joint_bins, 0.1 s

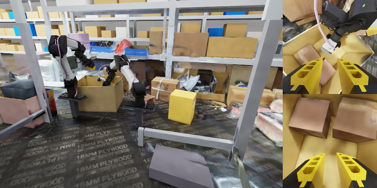R joints 46 154 125 -49 -34 -66, 311 186 141, -29 51 -81, 90 44 -4, 27. L joints 12 70 56 -55 31 32, 272 241 345, 42 -44 -80, -49 -85 21, 35. Camera -907 -541 665, 89 25 -38, 28 -96 0

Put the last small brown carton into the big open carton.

124 123 123 129 127 127 70 125 129 128 130 127 128 97
